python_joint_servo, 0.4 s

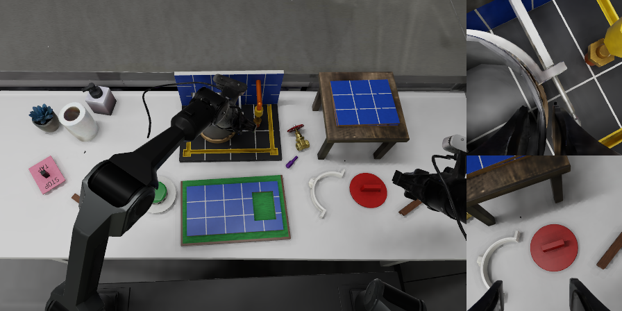R joints -29 49 -52 16 66 -10, 208 -348 265, 56 -4 -83, -30 -94 -16, 41. L joints -36 130 -106 2 45 -8, 458 1 85, 37 -20 -91, -46 -89 0, 17. Camera 3 5 849, 42 -1 -91, -2 -100 0
right.servo_j([-0.506, 0.849, -0.909, 0.274, 1.149, -0.173])
right.gripper.move(0.041)
left.servo_j([-0.629, 2.275, -1.851, 0.031, 0.780, -0.142])
left.gripper.move(0.017)

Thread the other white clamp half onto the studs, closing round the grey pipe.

right.servo_j([-0.459, 0.916, -0.845, 0.325, 1.112, 0.148])
right.gripper.move(0.040)
left.servo_j([-0.619, 2.163, -1.848, 0.032, 0.885, -0.137])
